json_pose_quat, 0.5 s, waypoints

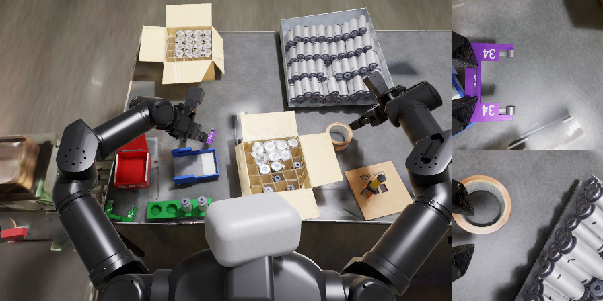R 615 -432 110, 30 22 -93, 57 -82 -1, 37. L 564 154 103, 35 -12 -93, -36 -93 -1, 36. Camera -38 29 1153, 46 2 -89, 1 -100 -1
{"right": {"position": [0.615, -0.432, 0.110], "rotation": [0.060, -0.937, -0.294, -0.180], "gripper": 0.037}, "left": {"position": [0.564, 0.154, 0.103], "rotation": [0.029, 0.966, -0.179, 0.185], "gripper": 0.036}}

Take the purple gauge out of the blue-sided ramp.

{"right": {"gripper": 0.038}, "left": {"position": [0.591, 0.155, 0.035], "rotation": [-0.004, 0.981, 0.002, 0.194], "gripper": 0.000}}
